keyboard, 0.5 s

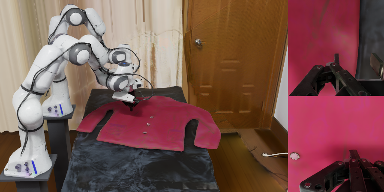R -80 882 1766, 10 96 25, -91 -1 41, 0. L -119 882 2037, 5 99 -14, -40 15 91, 56. Camera 952, 0 41 91, 100 0 0

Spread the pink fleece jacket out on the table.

R> d2 f11 w10 x1 L> d2 f12 w2 x1
